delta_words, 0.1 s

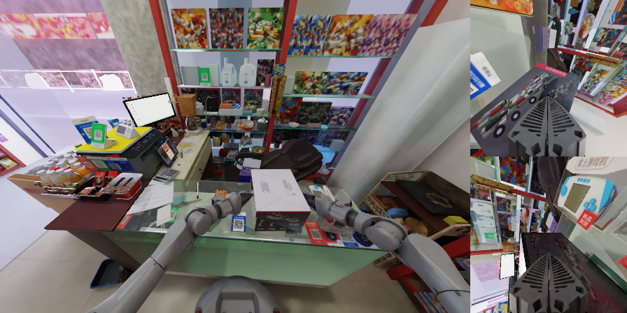R 363 596 468, -36 47 81, 25 88 -40, 0. L 86 603 469, 66 38 64, 0 -86 51, 0. Base. Camera 743, 0 58 81, 100 -1 0

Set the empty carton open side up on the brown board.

R left 2 up 10 near 1 tipaway 0 L up 12 away 1 tipaway 0 B500500500
